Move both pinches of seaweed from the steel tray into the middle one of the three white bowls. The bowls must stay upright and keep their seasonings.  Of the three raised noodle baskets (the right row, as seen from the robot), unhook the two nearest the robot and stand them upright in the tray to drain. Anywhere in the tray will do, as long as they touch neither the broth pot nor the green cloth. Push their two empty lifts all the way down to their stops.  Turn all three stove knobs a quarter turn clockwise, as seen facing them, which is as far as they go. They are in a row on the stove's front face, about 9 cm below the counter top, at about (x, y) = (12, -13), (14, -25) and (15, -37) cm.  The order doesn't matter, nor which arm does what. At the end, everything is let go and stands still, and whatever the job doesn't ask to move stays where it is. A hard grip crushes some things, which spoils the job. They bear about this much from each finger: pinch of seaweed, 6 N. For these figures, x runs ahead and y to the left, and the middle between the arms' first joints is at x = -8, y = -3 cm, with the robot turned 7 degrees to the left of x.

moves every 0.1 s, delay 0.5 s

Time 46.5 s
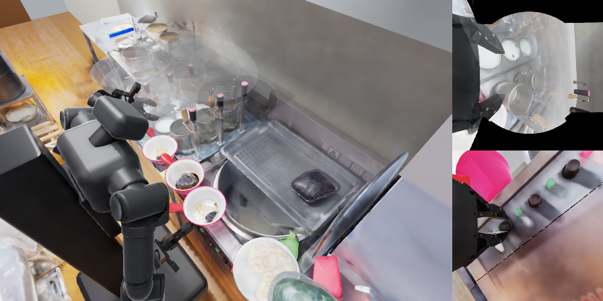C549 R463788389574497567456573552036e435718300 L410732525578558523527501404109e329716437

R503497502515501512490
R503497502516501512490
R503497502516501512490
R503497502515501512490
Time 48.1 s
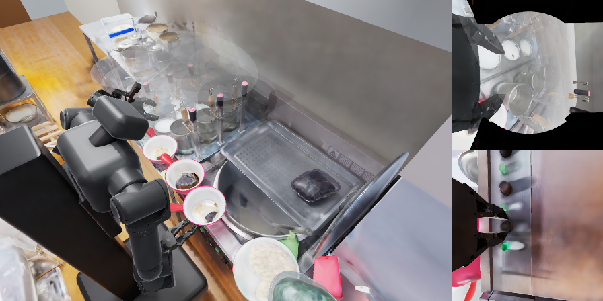C549 R463788389576498564436500576035e438725318 L410732525578558523527501404109e329716437

R494498496500499501508
R494498494
R495499493
R490493490
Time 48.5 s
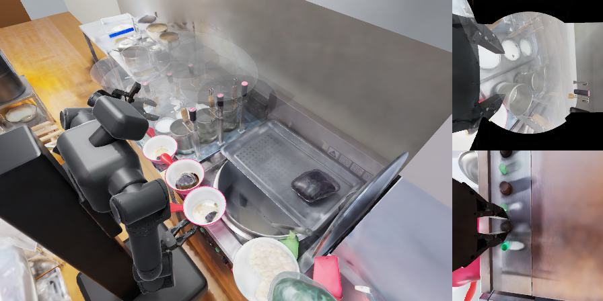C549 R463787389577497564436500577054e437725317 L410732525578558523527501404109e329716437

R484487486
R488492488
R495499493e494497493
R499501497e495499498
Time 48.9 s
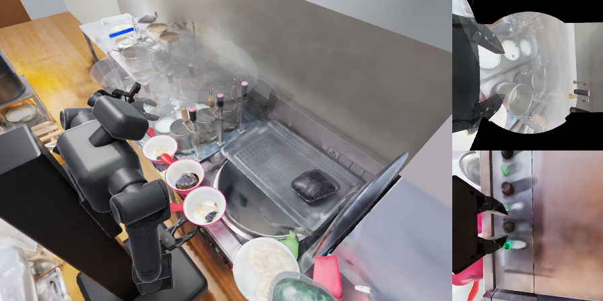C549 R461786388576498564436499576059e437724314 L410732525578558523527501404109e329716437

R498501498
R498500499
R498500499
R498501499
